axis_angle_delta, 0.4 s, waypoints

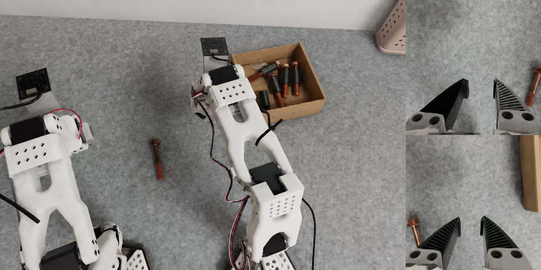R 249 -34 78, 20 7 -98, 9 -99 -5, 23. L 174 179 116, 28 12 -95, 39 -92 0, 27. Camera -2 -6 557, 40 -2 -92, 1 -100 2

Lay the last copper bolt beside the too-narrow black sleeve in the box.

right position: -4.1 8.1 -0.9; rotation: 0.02 0.54 0.84 7.2; gripper: 2.3
left gripper: 2.8
